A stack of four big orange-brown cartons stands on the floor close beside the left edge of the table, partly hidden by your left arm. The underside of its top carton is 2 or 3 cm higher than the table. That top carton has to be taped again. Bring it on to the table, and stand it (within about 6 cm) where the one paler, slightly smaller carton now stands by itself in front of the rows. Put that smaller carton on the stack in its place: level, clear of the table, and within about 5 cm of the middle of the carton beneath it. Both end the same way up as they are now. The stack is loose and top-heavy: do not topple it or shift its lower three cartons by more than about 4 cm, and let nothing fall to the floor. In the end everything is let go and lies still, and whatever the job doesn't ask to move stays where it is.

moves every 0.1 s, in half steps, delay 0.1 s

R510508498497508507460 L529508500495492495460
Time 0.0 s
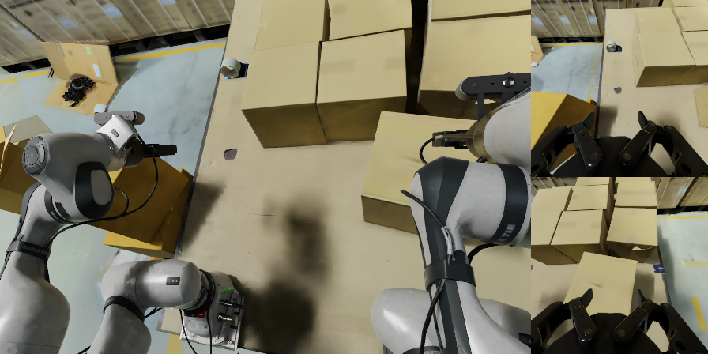C559 R554660336506588548598503482089e519610189 L369658364507587550599501484089e366611212

R520518496494518513460 L557516501488486492460
R522520496493520516460 L567520501488484490460
R529526494490524520460 L584522500484482489460
R531530494488526523460 L592522500481478487460
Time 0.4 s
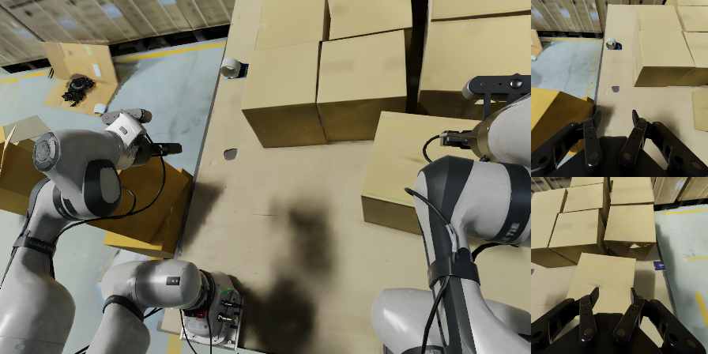C559 R555662336505589546597507477063e518610190 L375660364506588547599499489063e367610213

R527524495488524521460 L582516500483480487460
R530524496488526523460 L588514503481480487460
R532522496486528523460 L592514502481478485461
R530516498488524521470 L584510502481480485471
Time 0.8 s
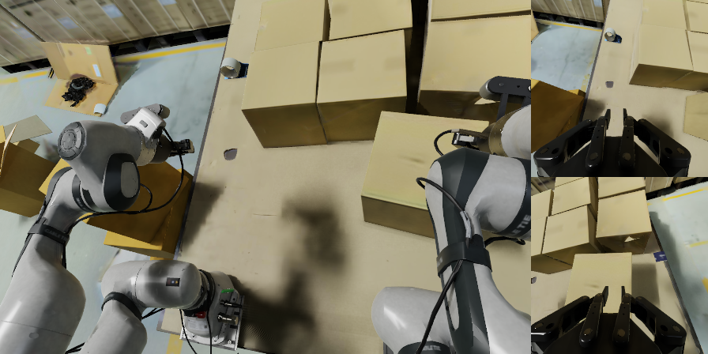C559 R559667334501590543592515465026e518606193 L386664364507591542600493499025e368606217

R532516498486526523479 L590512502481480485480
R532518498487528525489 L594514502479478486489
R528516498488524523500 L586510501481480487500
R531518500486526523500 L592514502481478485500
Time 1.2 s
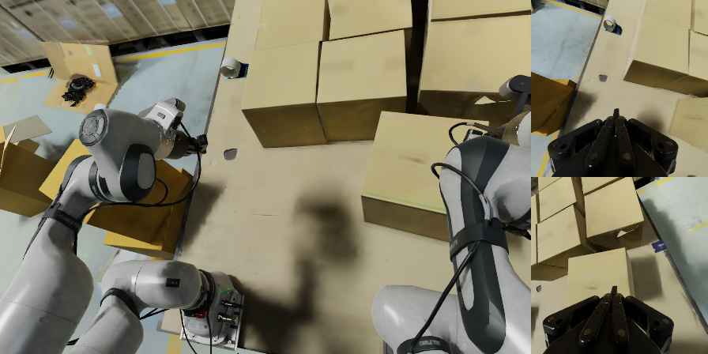C559 R563671333496592538585523452000e517602198 L398668364508594534599487511000e370600223

R533520500486528523500 L596514501481478485500
R529516500488524521500 L586512501481480487500
R530520498488526523500 L592514500481480485500
R530522498487528525500 L598516501479478486500
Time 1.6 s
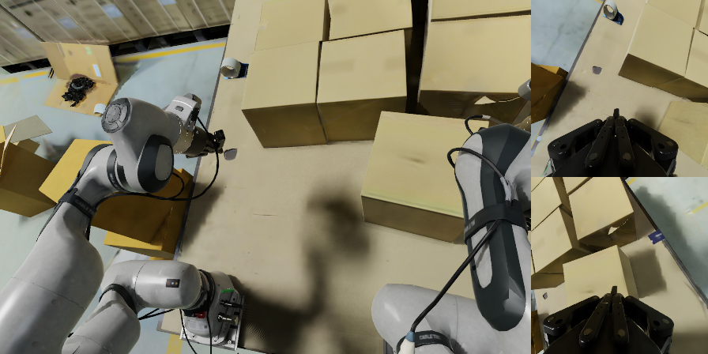C559 R565674333493593535577528443000e518599202 L408671364510595529596483521000e371596229

R528518498488524523500 L588512501481480487500
R528518498486526523500 L594516502481480485500
R530520498486526523500 L598516501481478485500
R526518499488524521500 L588514501483480487500
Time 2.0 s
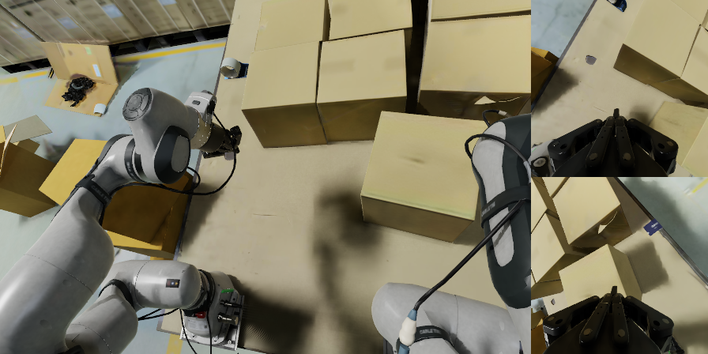C559 R569679332487594532565533432000e520595207 L421675363514597521592479533000e374592237

R529522500488526523500 L592516502483478485500
R529524500487528525500 L599516505481476485500
R527520501488524523500 L589514507485480487500
R527522501486526523500 L594516510485478487500
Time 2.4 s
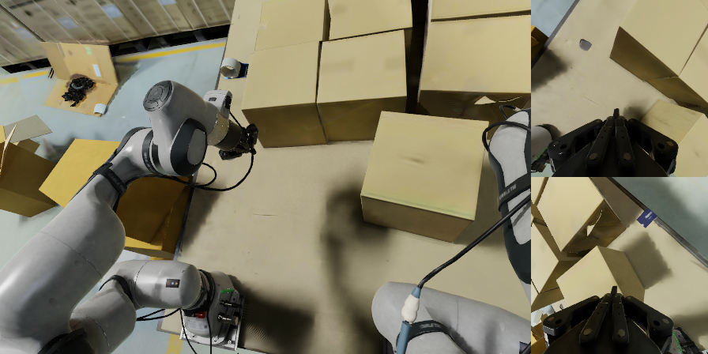C559 R572683331481593530554536423000e522592213 L432679362517597514587478543000e376588244

R527524501487528525500 L598520511483476485500
R525520501488524523500 L588516511485478487500
R524524499488524523500 L592518512485478485500
R525526501487526525500 L596520513485476485500
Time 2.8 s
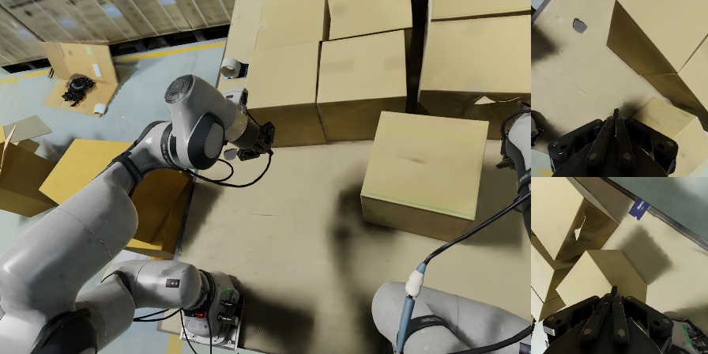C559 R574686331476593529542537417000e524589218 L442683362521597509582477552000e377586252

R523522502488524521500 L586516513487480486500
R523524502486526523500 L592520512485478485500
R523528502487528525500 L596522513485476485500
R521524502488524523500 L586518513487478486500
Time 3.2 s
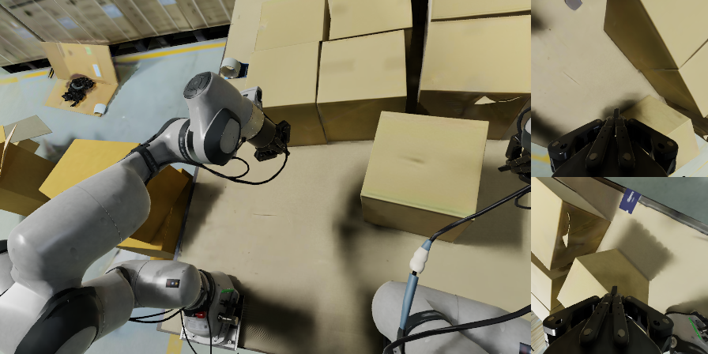C559 R576691331470591528527536411000e527587224 L455687361526596504574477563000e379584262

R521528502488526523500 L590520513485478485500
R519528502487528525500 L596522513483476485500
R515524505488524523500 L586518513485478487500
R515528505488524523500 L592522512485478485500
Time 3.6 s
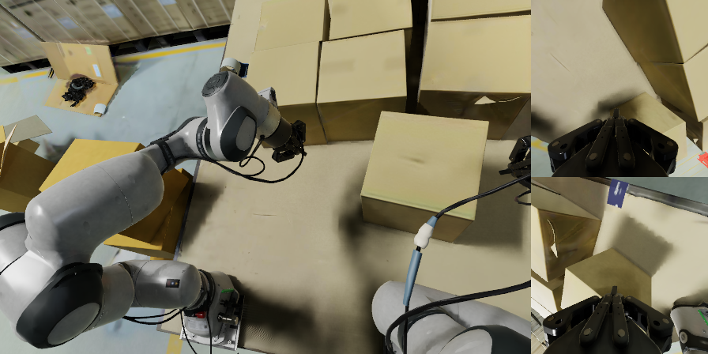C559 R577696330465589528514535407000e530585229 L464691361531595500567478571000e381583270

R513530506486526523500 L596526512484476483500
R511526506488524521500 L586522512485478485500
R510528508488526523500 L589526509485476485500
R506530509487528525500 L596528510482476483500
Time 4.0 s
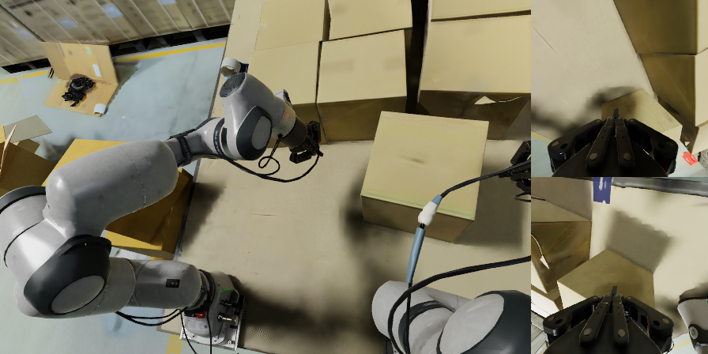C559 R578701330460587528500531405000e532584235 L475696361536593496559480578000e382584281

R506526509488524523500 L587524507485478485500
R502528510488524523500 L591530504485478485500
R500526512488524523500 L588530503485478485500
R499524515490524522500 L584530502485478485500
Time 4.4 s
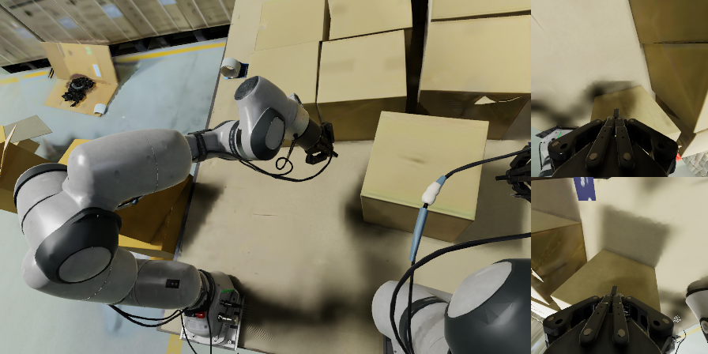C559 R578706330455584530484525405000e535583242 L486702361542590493548484586000e384586293

R500514512491516518500 L566518503489484488500
R500512512493514516500 L556516503490486490500
R499508515494514513500 L550512504492486489500
R499506515494514513500 L547510503492488491500
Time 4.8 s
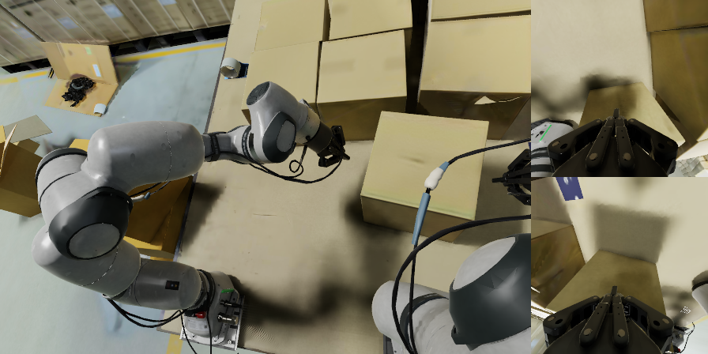C559 R577709331452582531476521405000e537583246 L492707360546588491543487589000e386589300

R499506515494512513500 L543510502494488491500
R498504513494510511500 L539506502495490493500
R498504513496510511500 L537504503496490493500
R500502512496508511500 L535504503496490493500
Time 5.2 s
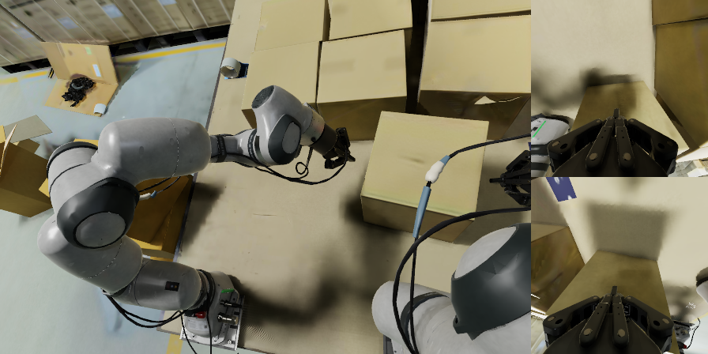C559 R576711331451581531471519406000e538583248 L496710360548587490539489591000e387590304

R500502512496508511500 L535502503496490493500
R500502512496508509500 L533502504496490493500
R500500512496508509500 L529498504497492495500
R502498512497506507500 L525494505499494496500
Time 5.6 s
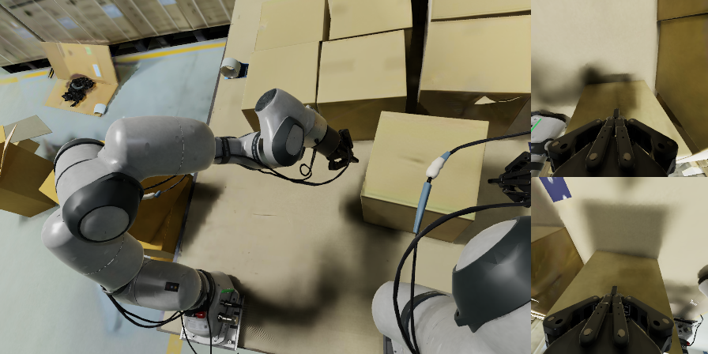C559 R576712331449580532468517407000e538583249 L498712359550586490536490593000e388592307

R502496512499504506500 L522490506499496496500
R504494511499504506500 L520488506
R504494511499504504500 L518488507
R504496509 L515490505
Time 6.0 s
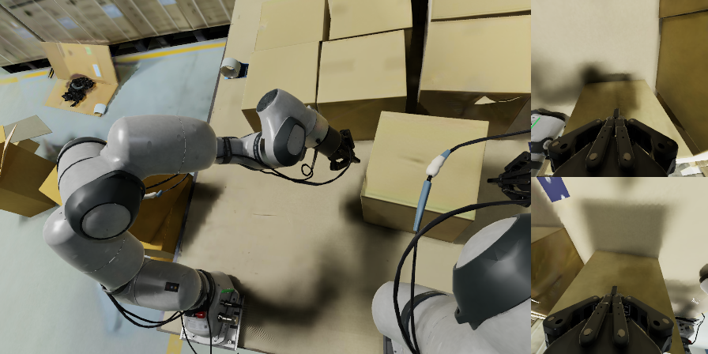C559 R576712332449579533466516407000e538583250 L499712360550586489536490593000e388592308

R501498506 L513492506
L509496502
L506498501
hold
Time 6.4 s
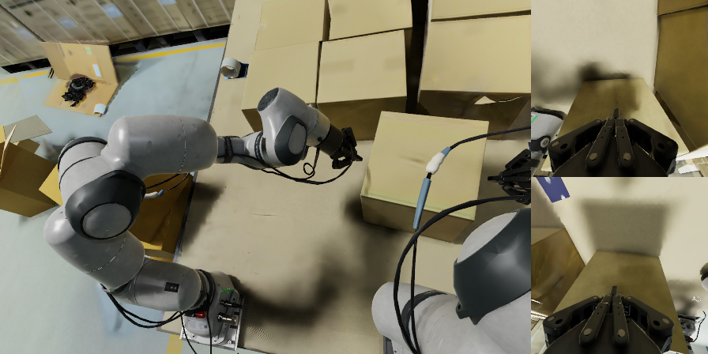C559 R576712333448579532466515407000e539583251 L501711360551585490535490593000e388592308

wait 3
R482498504 L513498493
R467496509 L530498486
R456496513 L538498484
R449496512 L540500486
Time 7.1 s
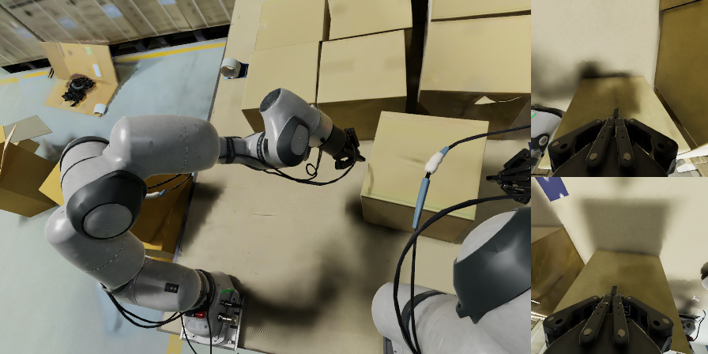C559 R575712334448579532466514407000e539583251 L503711359552585490534490594000e389593308

R453496509 L537504491
R459496508 L535504493
R467484507 L533494493
R465472507 L539480490
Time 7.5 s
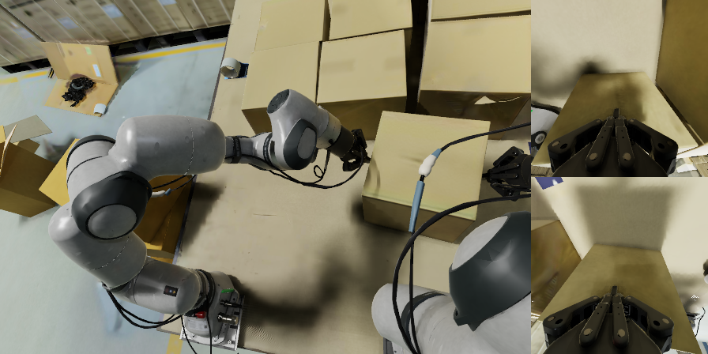C559 R571711335447579531466514407000e538583250 L507710357551585491533490594000e391593308

R462448505 L538456488
R458428502 L538432486
R439406502505494503500 L517406484502502498500
R419390504505492505500 L495386483501502496500
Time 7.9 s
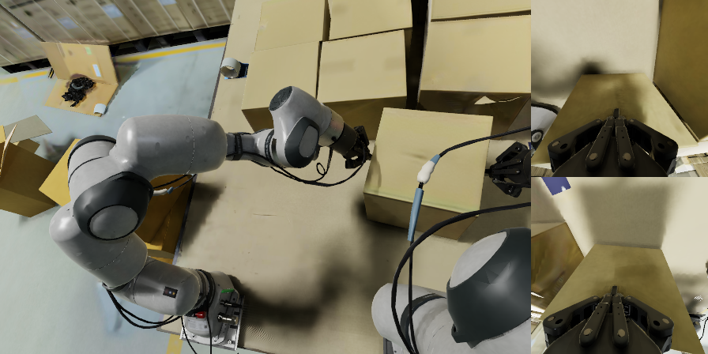C559 R572706337450580533463515408000e536583244 L509707359552585492532489594000e391592306

R397372506506488509500 L469364480
R383360507506486511500 L452350475501502494500
R396394500504488509500 L465384466501504496500
R393392497504486507500 L461384459503504495500
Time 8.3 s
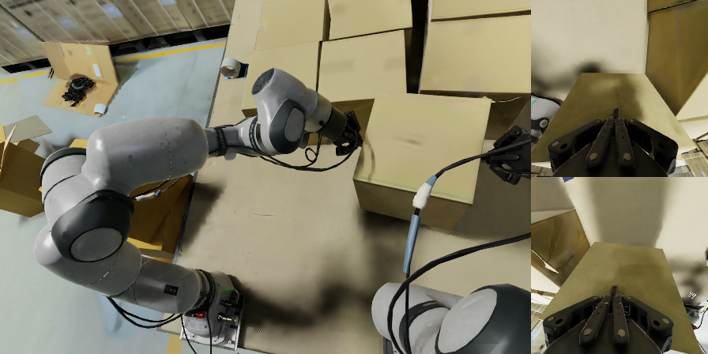C559 R565691340448578535464517408000e532584235 L504692363554584494529489595000e387588297

R389390496502486508500 L456384454503506495500
R380374499502484510500 L447370458503506493500
R395402496502486508500 L465396458503506493500
R396396498502486508500 L463390458503506493500
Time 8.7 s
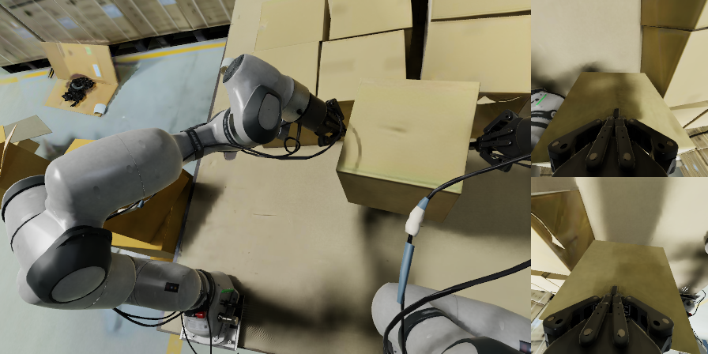C559 R556674342444575535467518407000e528586226 L493674363556583496526486595000e382584281

R392390501504486507500 L459386459503504493500
R383374507504486509500 L450374463500504492500
R397400506504488507500 L466402464501506494500
R394394513504488509500 L463398469503506493500
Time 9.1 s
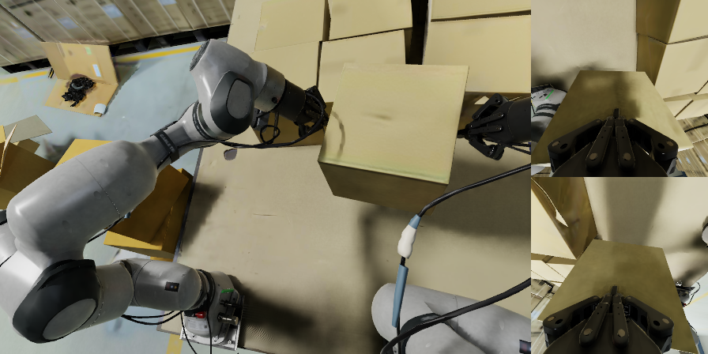C559 R547660343441574534470519406000e525588220 L485659363558582499524484596000e379583268

R391388517504488511500 L460394471502506491500
R380384540505488513500 L448390494500504490500
R371382560507486513500 L442386514502504489500
R395416547504488509500 L465416507500506492500
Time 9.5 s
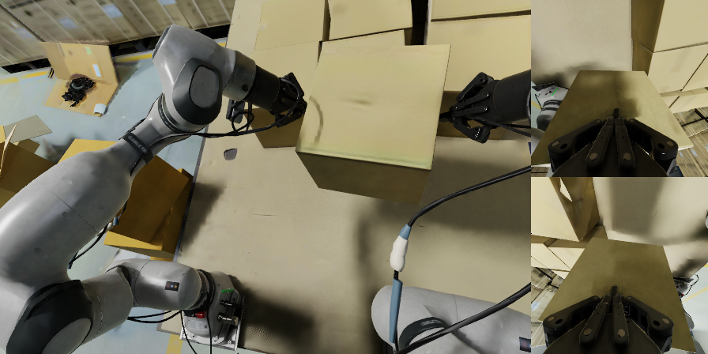C559 R539647347438571534472520406000e525589218 L476647365560580501522482596000e376584261

R407442553502490510500 L476440515500508492500
R416460561500490510500 L486460521499508494500
R415464576500490510500 L484464532499508494500
R427472563500492508500 L496472521497510496500
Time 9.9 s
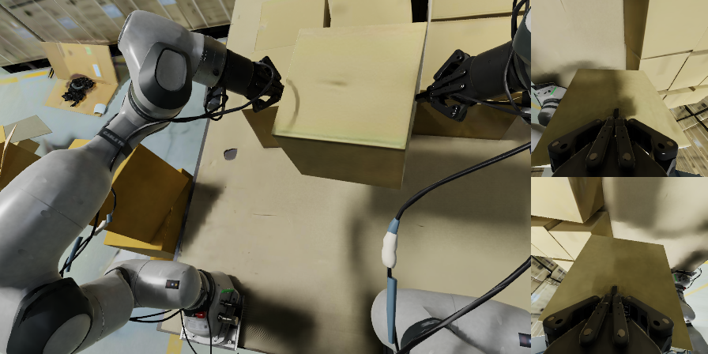C559 R529639354435568533475522406000e527588221 L466639372562578504519480596000e375584260

R427480576501494506500 L498478529497510496500
R429484583503494505500 L498484539497512496500
R423484595503494505500 L494488550497512496500
R432484577503494505500 L501490535498512498500
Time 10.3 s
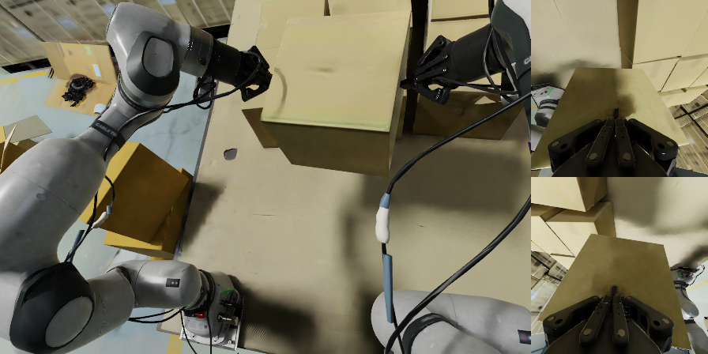C559 R524638363432566531476521405000e529585229 L461636380564577506517479596000e375583264

R430486581503494505500 L502492538498512498500
R430486587505494505500 L500490543498512498500
R425484596505494505500 L494490552499512496500
R432484579505494503500 L503490534498512498500
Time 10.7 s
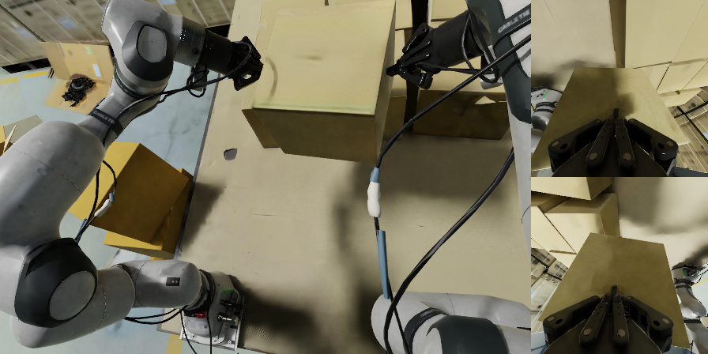C559 R518638375431565531477520405000e530583239 L455637392565576507516478596000e375583272

R431486583505494503500 L502492538498512498500
R430486587507494505500 L500490543498512498500
R425484596507494507500 L496488552497512496500
R432484579507494505500 L503488534497512496500
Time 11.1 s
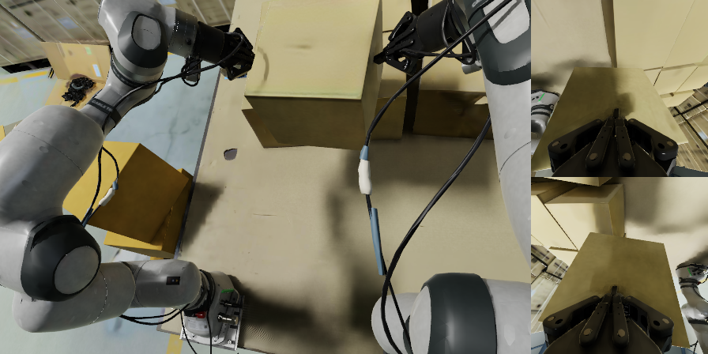C559 R514638383430564530478520405000e531583247 L451637400565575508515477596000e374583279

R431486583507492505500 L502490538497512496500
R430484587507492505500 L500490543497512496500
R426482598509492506500 L496490552499512496500
R432482581509494504500 L503490536498512498500
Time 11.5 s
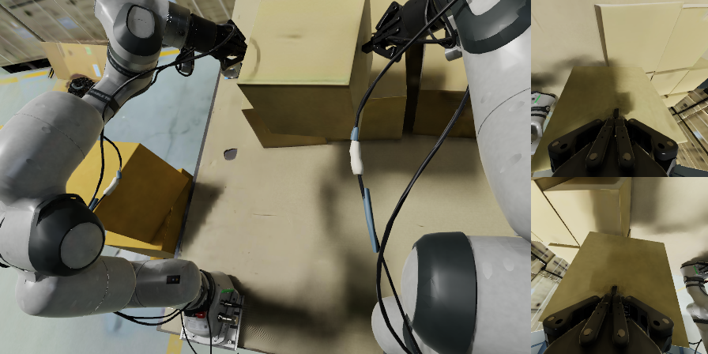C559 R509638395428563529479520404000e531583258 L445637411566574509513476596000e373584287

R431484583509494504500 L502490540498512498500
R430484587509492504500 L501490545497512496500
R424480599509492506500 L496488554499512496500
R432480581509494504500 L503488538499512496500
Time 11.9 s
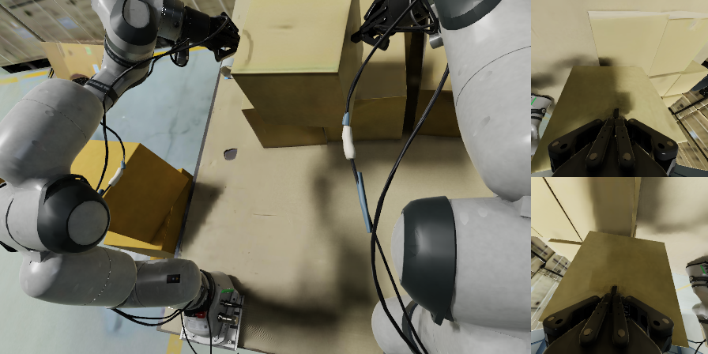C559 R505639404427562528480521404000e530584267 L441637419567574510512476596000e373585294

R431482583509494506500 L502490540499512496500
R428480588507494507500 L501490545497512496500
R424478599509494506500 L496488554499512496500
R430478581507494507500 L503488538497514496500
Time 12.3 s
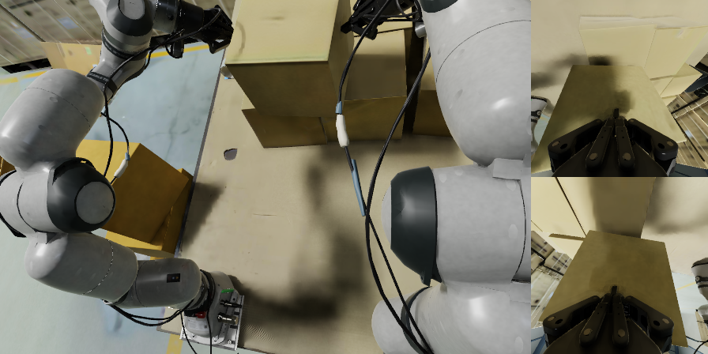C559 R499639416426561528482522404000e529587278 L435638430568573512511475596000e371588303

R429478583507494507500 L502490542497514496500
R428478588506494509500 L499490547499512496500
R423474597506494509500 L495488558499512496500
R420486601506494509500 L492500563499512496500
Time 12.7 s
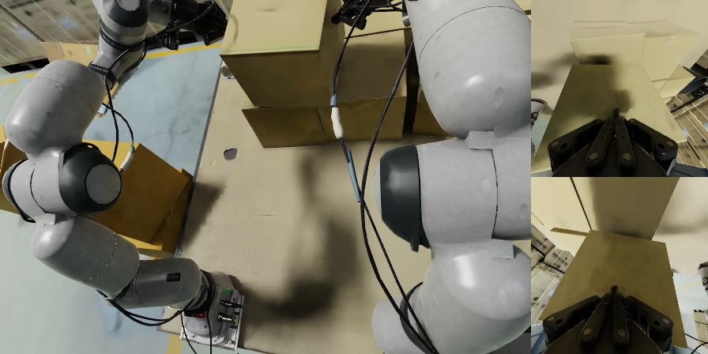C559 R495640425425560528484524404000e529591287 L431638438568572512510474596000e370591311

R418498602504494509500 L490512565499512496500
R427498584504494509500 L498514549499512496500
R441512563502496510500 L508530529499512496500
R452522544502496510500 L515540513499512496500
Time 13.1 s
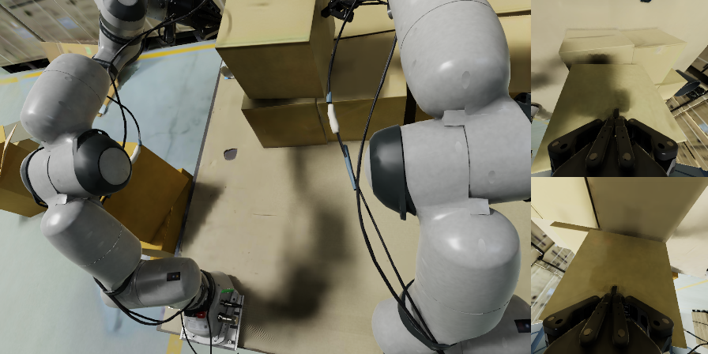C559 R489644437424559527485525404000e528598299 L425642449569572513509474596000e369597320

R461522528504498509500 L522540498499514496500
R467522517504498507500 L526538489499512496500
R483512507505498505500 L508522488499512496500
R494506501505496503500 L493514485497512496500
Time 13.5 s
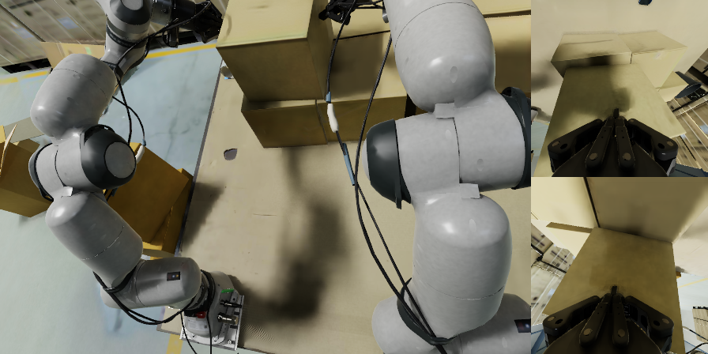C559 R488649441422557527484523404000e527602303 L423647452569571513510473596000e368599324

R500504498504496501500 L482512483497512496500
R507502496504496501500 L473510485498510498500
R511500494504496501500 L469506486498510498500
R517498495504496501500 L465500489500508498500
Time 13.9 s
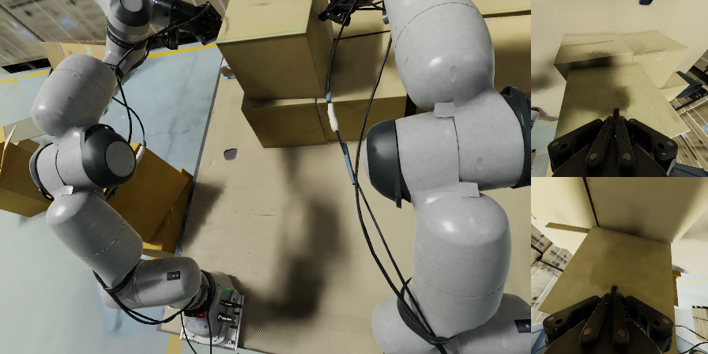C559 R488650441422557526484523404000e527602304 L422649452569571511511474596000e367600325

R522496496504496501500 L464498491500508498500
R524496497506498501500 L464498493500508498500
R526494499506498501500 L466498492500508498500
R526494499 L466498494500508498500
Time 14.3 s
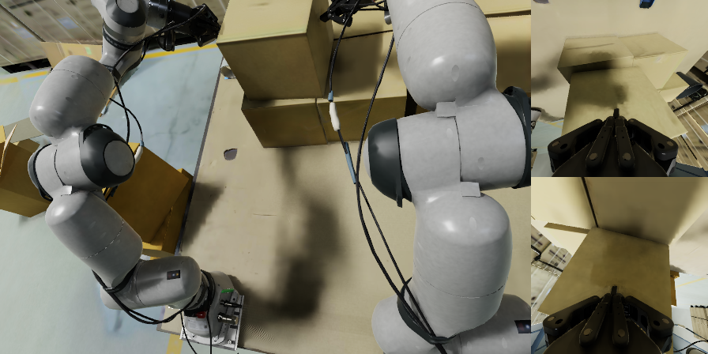C559 R489650440422557526485523404000e528602304 L418649452570571511511474596000e366600325

R526494497 L466498494500508498500
R522494500 L472498493500508498500
R518494500 L478498492500508498500
R514494499 L484498491500508498500
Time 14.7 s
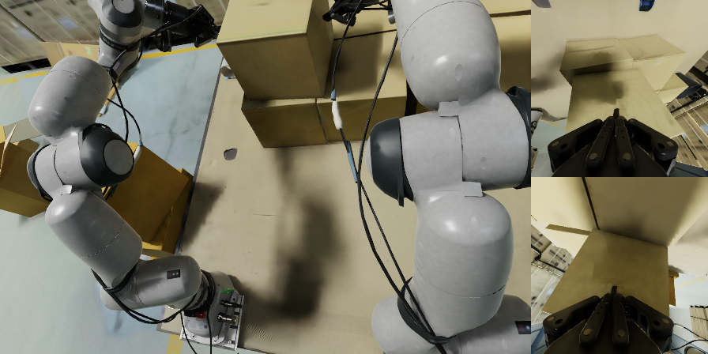C559 R491650440422557525486523404000e529602304 L416649453570571511512474596000e365601325

R512494500 L486498493500506498500
R512494500 L489498494
R512494500 L491498498
R508494500 L497498496
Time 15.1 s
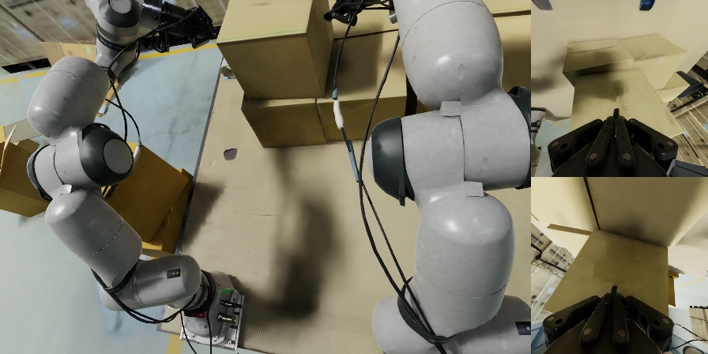C559 R492650440421556526486525404000e529602304 L414649452571570509514474596000e364601325

R504496499 L500498498
R500496498 L502500500
R498496498
R498498498
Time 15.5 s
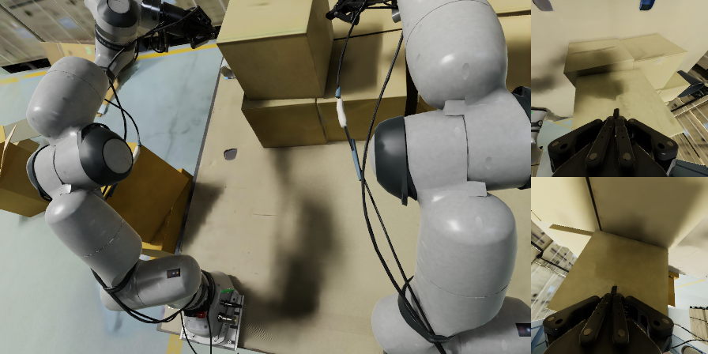C559 R493650440421556526486525404000e530602304 L414649452571570509514474596000e364601326

hold
hold
hold
hold
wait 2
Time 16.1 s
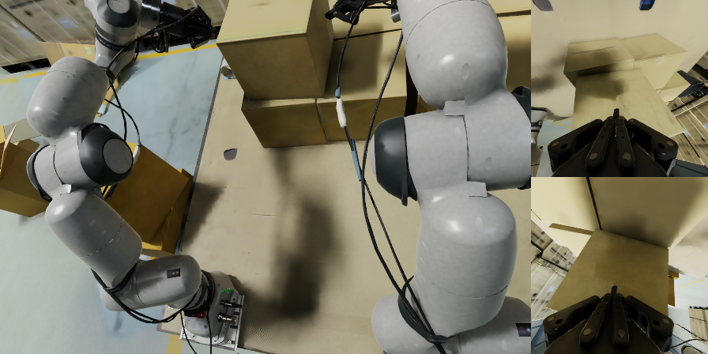C559 R492649440421556526486526404000e530602303 L414649452571570509514474596000e364601326

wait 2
R498496470496504501500 L474502493503502504500
R496492440492504502500 L448506484503502505500
R495486413488506500500 L424508474505502507500
R495486425490506500500 L431508473504502507500
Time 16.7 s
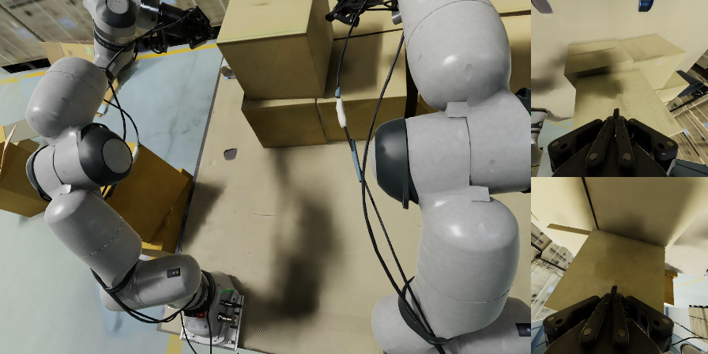C559 R492649437421555525486524404000e530600301 L411649452571570509514473595000e364601325

R493486416488506500500 L426508464504502509500
R492490410485506499500 L424508456506504511500
R492494400484508499500 L417510449506504511500
R494498420485506497500 L433508452504502511500
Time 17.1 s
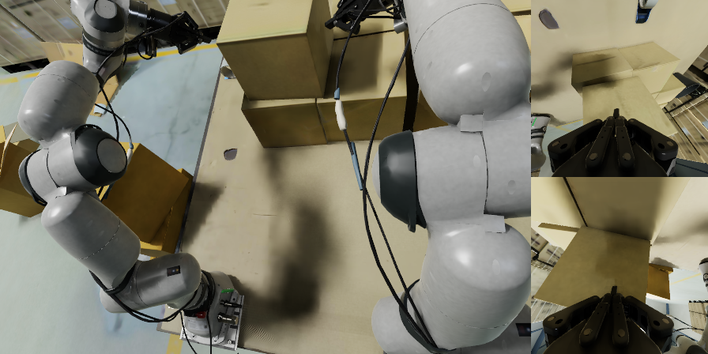C559 R491646426420555524484520403000e529593291 L401650451570571511516470594000e361600324

R497498415485506497500 L429510449504502511500
R499498411485506495500 L426510447504502511500
R499498400483508495500 L415512443505504513500
R499498421487506494500 L431512449502502512500
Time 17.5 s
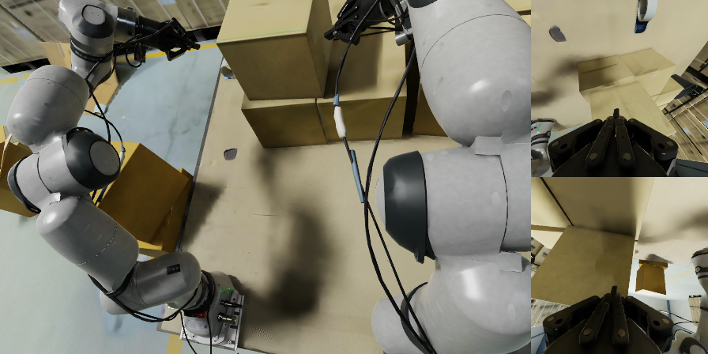C559 R490644413420555522482513402000e529588280 L390651448568572513517467593000e359597320

R494498418487506496500 L426512447504502511500
R489498414485508497500 L422512446504502511500
R485500405481508496500 L409514443505504513500
R472504408481508496500 L400514440507504513500
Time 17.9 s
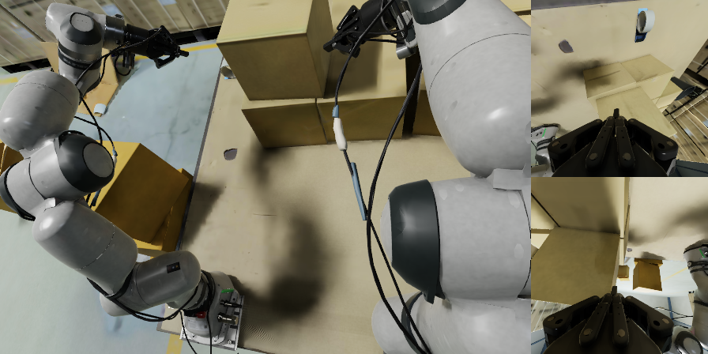C559 R489642403419555520481509402000e529585271 L380652445566574515519465592000e358596317

R460506412479508496500 L398512439507504513500
R451510418479508496500 L400512438507504513500
R464512444485508495500 L430510447504502511500
R455518458485508495500 L433510448504502509500
